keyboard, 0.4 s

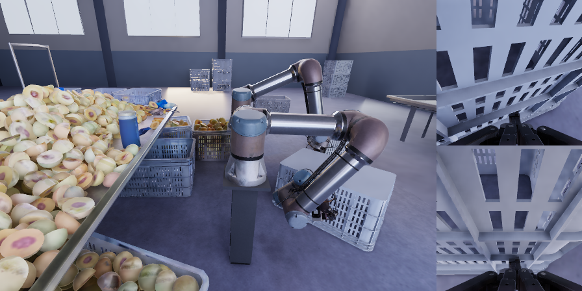R 635 690 1255, -37 85 -37, -71 0 70, 1. L 557 708 819, 62 78 7, 37 -20 -91, 0. Camera 804, 0 38 93, 100 -1 0

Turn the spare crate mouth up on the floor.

R> a50 r2 w16 q17 x1 L> d75 r2 w29 i5 q20
